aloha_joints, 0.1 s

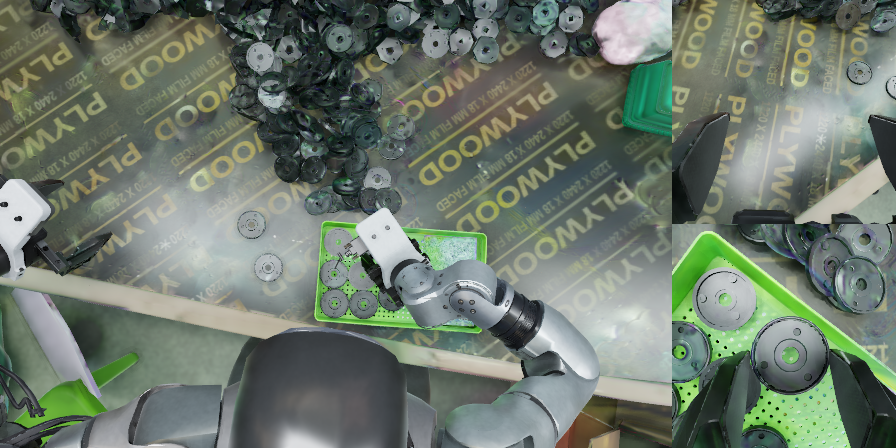R joints -41 -43 41 -30 94 63 -51, 206 -53 55, 37 30 -88, 63 -78 0, 42. L joints 37 73 61 -8 -42 33 -71, 197 319 199, 55 -45 -70, -64 -77 0, 81. Camera 147 18 878, 10 0 -99, 11 -99 2
[0.637, 1.270, 1.073, -0.146, -0.729, 0.582, -1.238, 0.99, -0.707, -0.744, 0.722, -0.532, 1.639, 1.105, -0.890, 0.51]

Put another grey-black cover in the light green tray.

[0.637, 1.270, 1.073, -0.146, -0.729, 0.582, -1.238, 1.00, -0.733, -0.715, 0.731, -0.520, 1.654, 1.108, -0.911, 0.34]
